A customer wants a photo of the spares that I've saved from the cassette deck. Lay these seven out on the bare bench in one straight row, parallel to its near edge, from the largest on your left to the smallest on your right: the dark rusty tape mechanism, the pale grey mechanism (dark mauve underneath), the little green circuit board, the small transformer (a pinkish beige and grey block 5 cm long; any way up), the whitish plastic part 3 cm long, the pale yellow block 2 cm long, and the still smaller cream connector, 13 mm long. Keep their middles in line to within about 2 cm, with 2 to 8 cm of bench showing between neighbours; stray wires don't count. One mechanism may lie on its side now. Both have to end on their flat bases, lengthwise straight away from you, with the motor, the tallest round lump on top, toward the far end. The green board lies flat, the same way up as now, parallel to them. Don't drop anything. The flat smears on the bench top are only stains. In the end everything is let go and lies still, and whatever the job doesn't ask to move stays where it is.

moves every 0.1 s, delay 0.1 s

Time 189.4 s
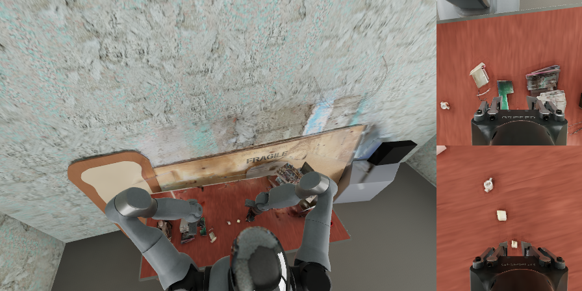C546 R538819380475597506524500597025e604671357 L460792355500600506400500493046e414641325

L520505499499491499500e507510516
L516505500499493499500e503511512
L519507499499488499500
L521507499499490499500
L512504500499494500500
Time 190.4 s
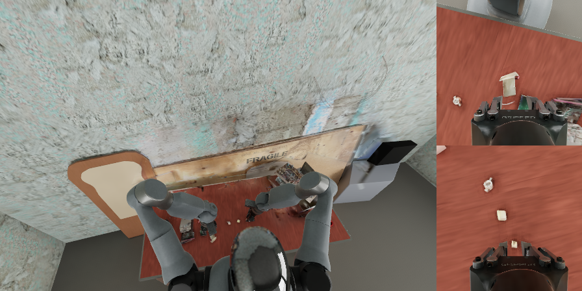C546 R538819380475597506524500597025e604672357 L476797352499600501407500462046e423649339

L507502500500497499500
L506502501500497500500
L506502501500497500500
L506502501500497500500
L504502501
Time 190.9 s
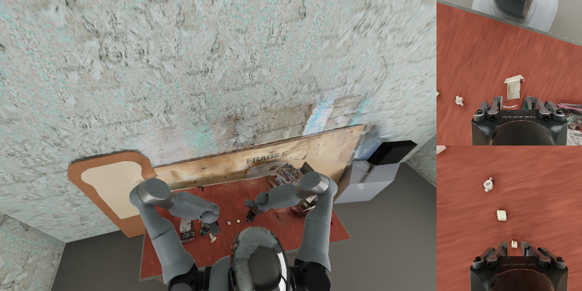C546 R538819380475597506524500597025e604672357 L479798352500600500410500457046e425650341

L502501502
hold
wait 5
L499512499500498500500
L499525497500496499500
L498529496
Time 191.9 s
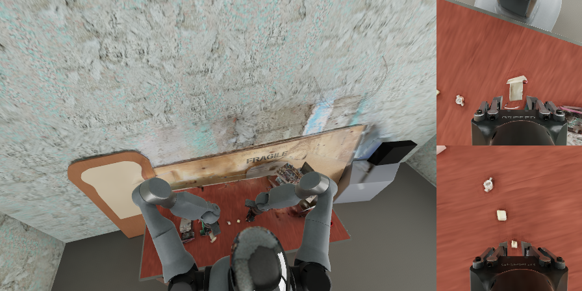C546 R538819380475597506524500597025e604672357 L480801352500600500411501455046e426653343

L498527498
L499519500
L499513500
L499507501500499500460
L499503500500499500460
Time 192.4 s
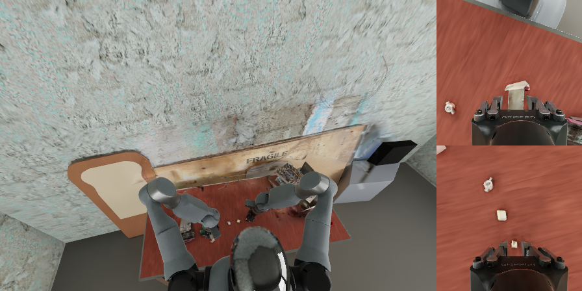C546 R538819380475597506524500597025e604672357 L479812351501600500412501453041e428661348

L499501501500500500465
L499500501500500500473
L499500501500500500473
L499500501500500500473
L499493500
L499486500
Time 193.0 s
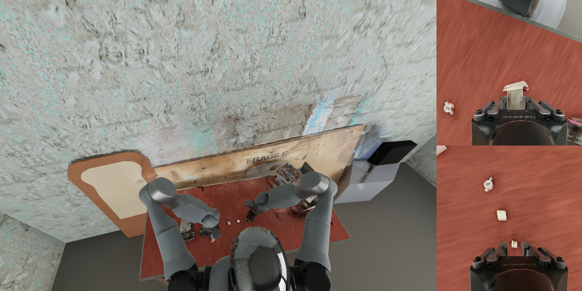C546 R538819380475597506524500597025e604672357 L479812351501600500412500453027e427661348

L501477499
L502472499
L503482500
L502494499
L501499497
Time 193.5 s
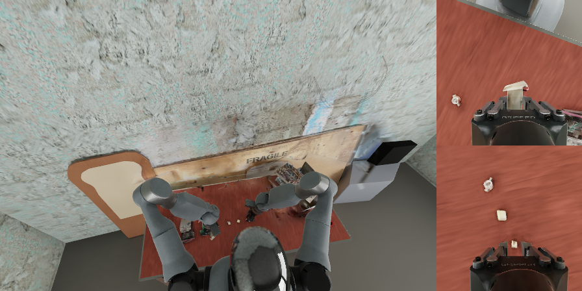C546 R538819380475597506524500597025e604672357 L479803352500600500412500453027e425654343

L501499498
L501499498
hold
hold
hold
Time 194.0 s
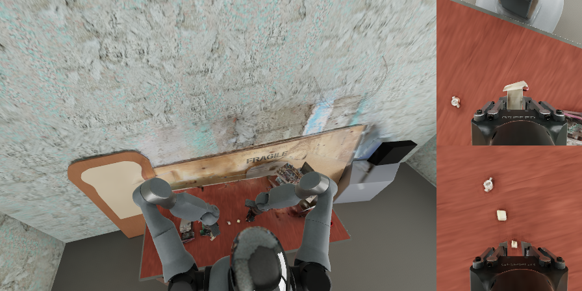C546 R538819380475597506524500597025e604671356 L479803351501600500412500453027e425655344

hold
R500487500 L503501513500499500490
R500474500 L506501525
R507469501 L508502534501498501490
R513471500 L508502534
R523475500500500500540 L508501534501498500490
R527478501500500500540 L507501534501497500490
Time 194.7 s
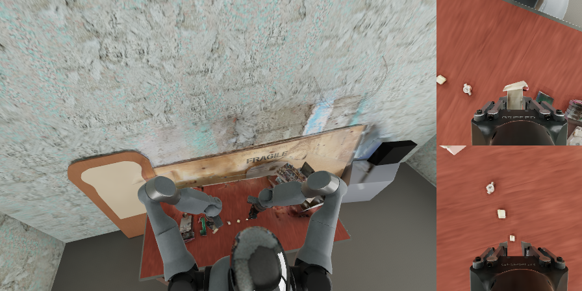C546 R542807380475597506524500597031e609662351 L483803363500600499413500451027e429656347

R527477501500500500533 L505511525
R525475501500500500515 L503521516
R514484501500500500505e504484488 L501516506
R512486501e502486489 L499511503
R514485499 L499510502
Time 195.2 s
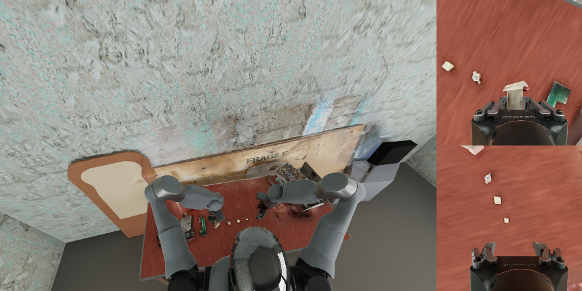C546 R553798380475597506524501597069e616654342 L485808371500600500414500449027e433661351

R515484502 L498512500
R508491501 L498507502
R507492500 L499503502501499500515
R507491499 L499502502501499500515
R507491500 L499502500500500501513
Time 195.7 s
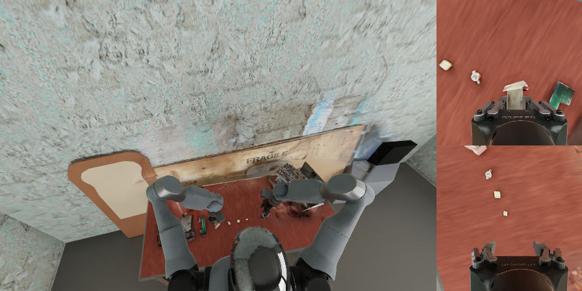C546 R559792381475597505524501597069e618650337 L485811372501600500414501449033e433663352

R505493500 L499502499500500501505
R505494500 Le497503500
R504495500 Le496503500
R504495500
R503495499
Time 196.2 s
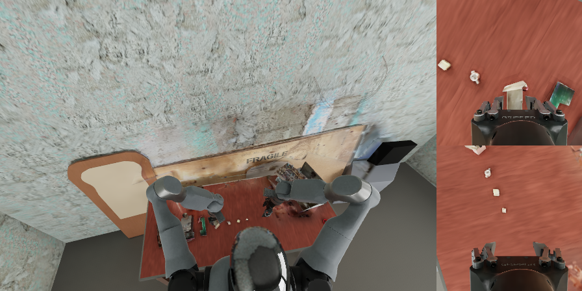C546 R562789381475597506524500597069e620648335 L484812371500600500414500449041e433664352

R503495500
R502496500
R501498500
hold
hold
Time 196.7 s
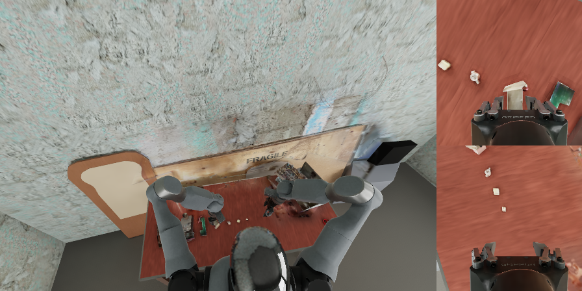C546 R563788381475597505524501597069e621647333 L484812371500600500414500449041e432663351

hold
L500489501
L500477501
L496473501
L489475499
L479482497500500500528
L473487498500500500528
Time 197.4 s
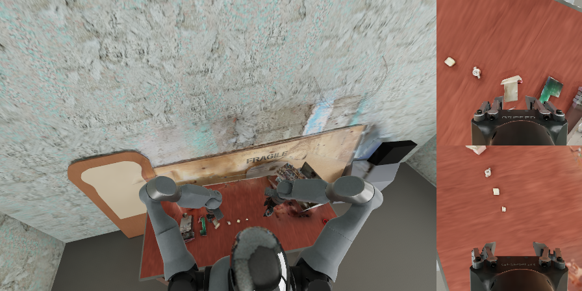C546 R563788381475597505524501597069e621647333 L481801372500600501414500448046e428657346

L471487496499500500519
L473484498500500500505
L474483498
L474483497
L474482498
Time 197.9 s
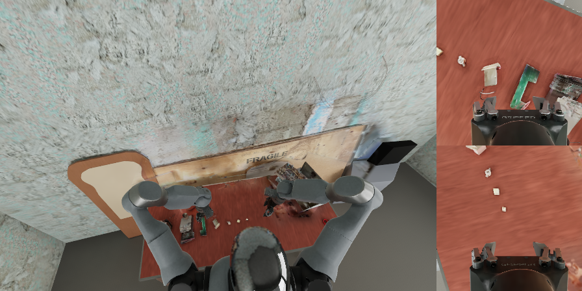C546 R563788381475597505524501597069e621647333 L467794371500600501414500449069e417651336

L475482498
L485490499e485499485
L496497499e493502495
L501500499
hold
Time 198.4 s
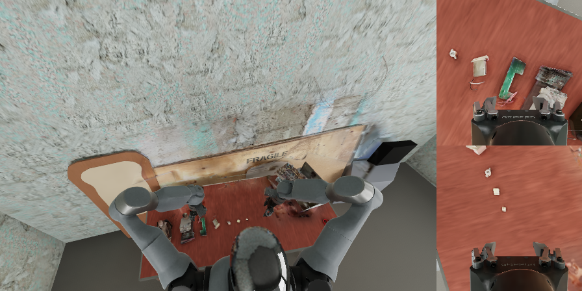C546 R563788381475597505524501597069e621647333 L459788371500600501414500448069e410649328

hold
hold
hold
hold
hold
